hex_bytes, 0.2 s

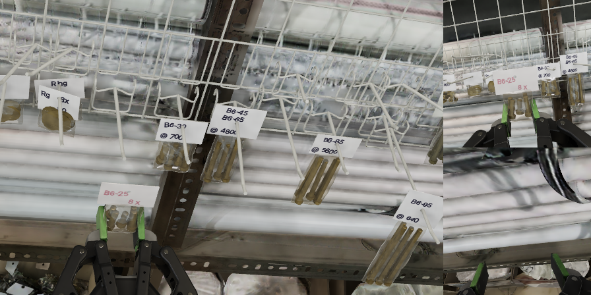R 643 775 712, -12 57 81, 99 2 14, 88. L 58 624 512, -17 -22 96, 98 0 18, 31. Camera 1454, 18 69 70, 97 -25 0

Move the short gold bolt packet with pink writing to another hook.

8008008008008008000007E57FF85B80580A801FFD
